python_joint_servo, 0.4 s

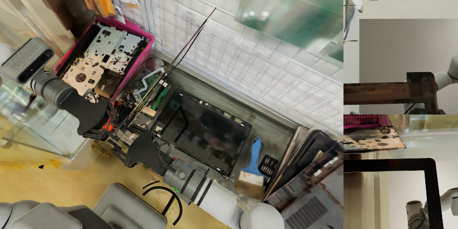R joints -91 -28 -5 -87 45 -72 250, 322 -6 327, 4 100 -9, -100 4 0, 39. L joints 123 49 -60 82 -10 60 -97, 320 -17 385, -4 -100 9, -100 4 0, 17. Camera 289 -170 775, 29 19 -94, 52 -86 -1
right.servo_j([-1.584, -0.495, -0.080, -1.526, 0.782, -1.256, 4.365])
right.gripper.move(0.039)
left.servo_j([2.144, 0.853, -1.050, 1.432, -0.179, 1.045, -1.688])
left.gripper.move(0.017)

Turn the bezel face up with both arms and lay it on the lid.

right.servo_j([-1.581, -0.499, -0.078, -1.538, 0.787, -1.240, 4.358])
right.gripper.move(0.000)
left.servo_j([2.144, 0.853, -1.051, 1.432, -0.180, 1.044, -1.689])
left.gripper.move(0.000)
